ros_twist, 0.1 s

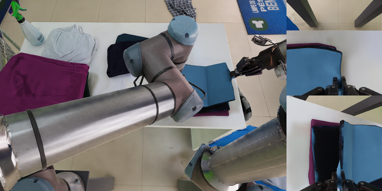R 465 -360 123, 0 59 -81, 0 81 59, 9. L 400 -72 124, 1 5 -100, 2 100 5, 9. Camera 76 -3 749, 41 3 -91, 3 -100 -2

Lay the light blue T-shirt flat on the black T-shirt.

right_twist: {linear: {x: -0.004, y: -0.008, z: -0.030}, angular: {x: 0.04, y: -0.03, z: 0.05}}
right_gripper: {position: 0.000}
left_twist: {linear: {x: -0.009, y: -0.006, z: -0.026}, angular: {x: -0.01, y: 0.00, z: 0.04}}
left_gripper: {position: 0.000}
